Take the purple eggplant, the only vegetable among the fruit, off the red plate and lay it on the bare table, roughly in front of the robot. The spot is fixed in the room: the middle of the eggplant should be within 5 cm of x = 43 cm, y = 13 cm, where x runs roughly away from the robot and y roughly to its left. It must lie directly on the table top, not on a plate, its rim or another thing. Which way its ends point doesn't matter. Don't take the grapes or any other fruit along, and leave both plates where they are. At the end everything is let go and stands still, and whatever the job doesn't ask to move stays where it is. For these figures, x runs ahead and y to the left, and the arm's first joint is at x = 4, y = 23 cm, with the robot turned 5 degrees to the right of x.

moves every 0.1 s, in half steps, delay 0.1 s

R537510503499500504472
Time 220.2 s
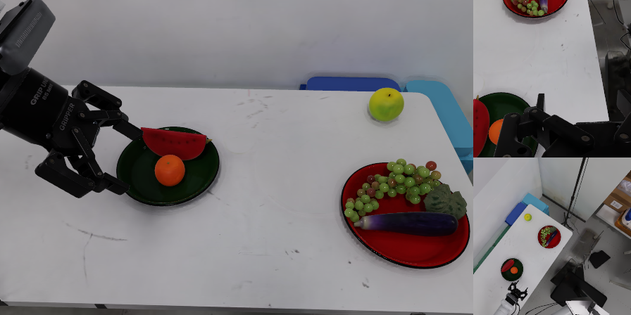C550 R466596327567574500496504400084e340572324

R575520506500500507472
R607530506499502512482
R621536506500502514500
R629538504499502516500
R630538502499502516500
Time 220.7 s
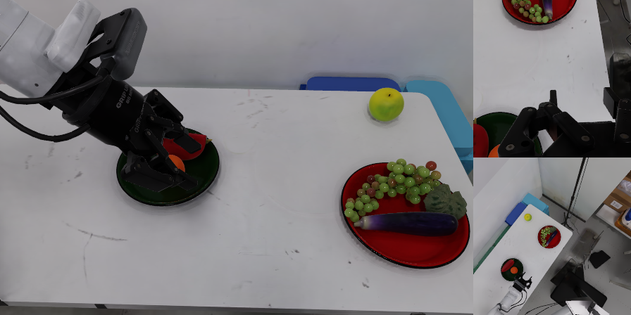C550 R488601329562579501497503400057e358561333

R632538503499502516500
R630538502499502516500
R630538502500502514500
R630538502500500514500
R630540502499500516500
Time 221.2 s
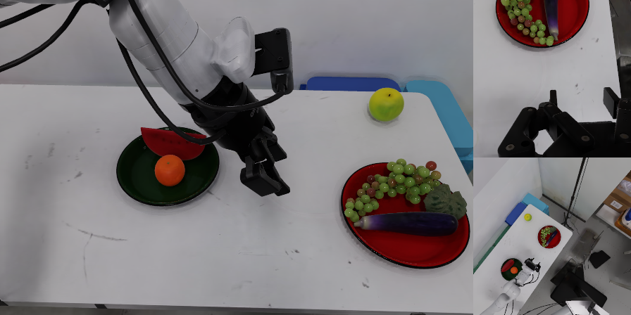C550 R521609332552586500498502400057e395549341

R631540501499502516500
R630540500498502513500
R630540500498500513500
R623538500500500514500
R577526496501502510500
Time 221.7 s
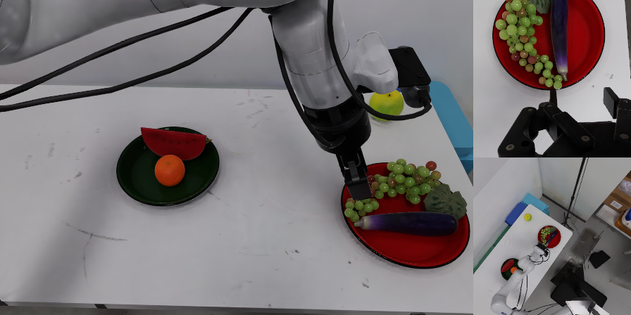C550 R553618335541591500499501400057e434547338

R569524493499502509500
R549516501498500506500
R554520495498500506500
R556520499498500506500
R538514497
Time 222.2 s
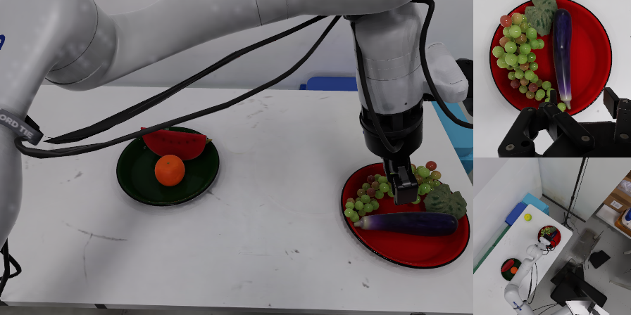C550 R568622336535593499498500400057e456549331

R514510493
hold
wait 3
R516534505509500501500
R531566511517500499500
R540596505523504501500
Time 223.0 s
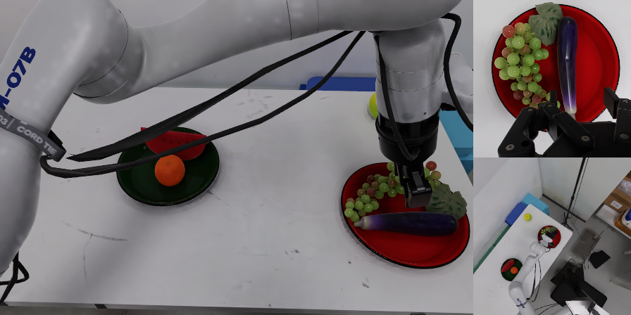C550 R574627337535594503499504400057e463552329

R543608507526504500500
R538598501516504501500
R528582497
R519560503
R517548504
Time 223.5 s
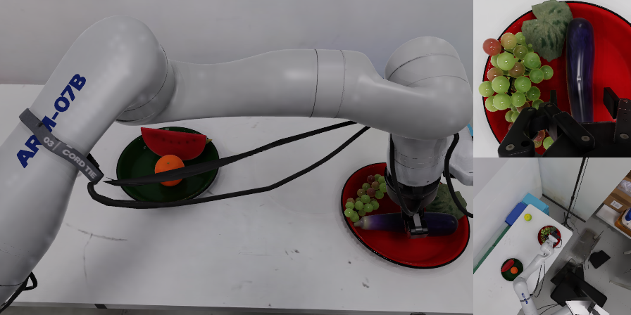C550 R583650339535592515497518402057e470559328

R513534502
R510526499
R507520500
R504516501
R503508499
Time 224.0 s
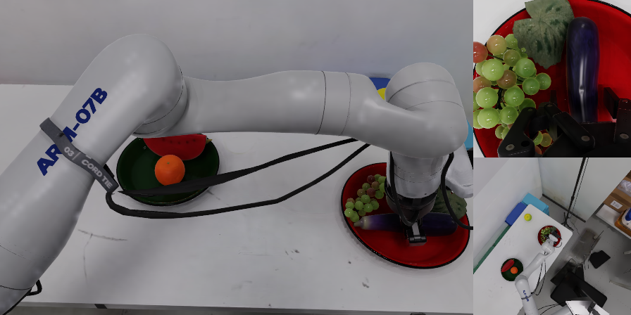C550 R586657339535593515497517402057e473564328

hold
hold
hold
hold
R500500500500500500460
R500500500500500500460
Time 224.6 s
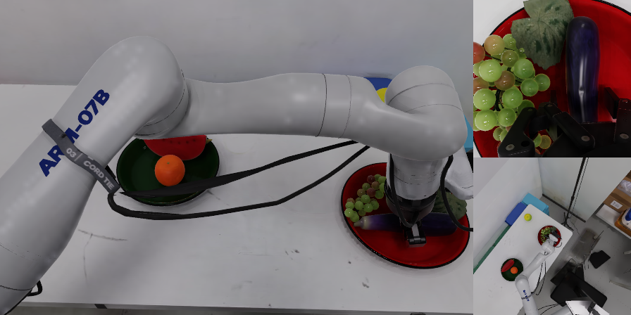C550 R586658339535593515497517402051e473564328

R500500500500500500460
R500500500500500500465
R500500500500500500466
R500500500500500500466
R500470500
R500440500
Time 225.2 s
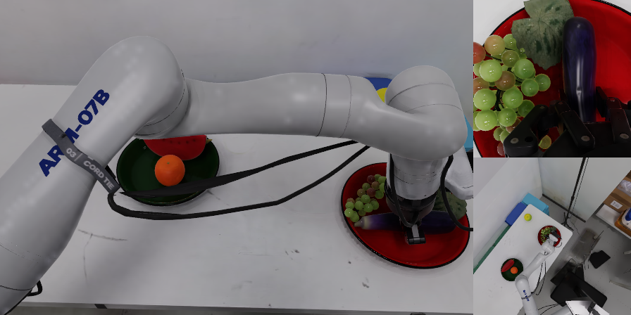C550 R586657339534593515497517402035e473563328

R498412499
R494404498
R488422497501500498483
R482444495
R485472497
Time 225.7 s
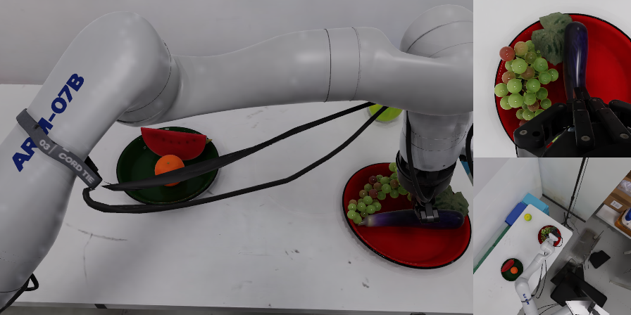C550 R584639338535593515497518402000e471556325

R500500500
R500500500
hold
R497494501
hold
